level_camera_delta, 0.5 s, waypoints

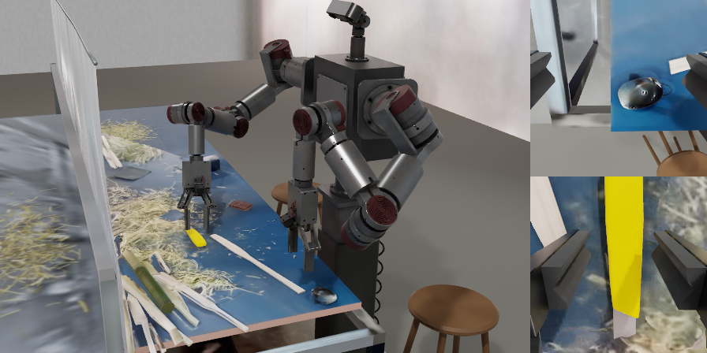R -209 799 1745, 0 95 -31, -94 -11 -33, 45. L 84 702 1325, -1 100 2, -34 -3 94, 82. Camera 841, 0 34 94, 100 0 0

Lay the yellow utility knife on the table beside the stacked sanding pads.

R495506497500500500501 L500500500500500500500
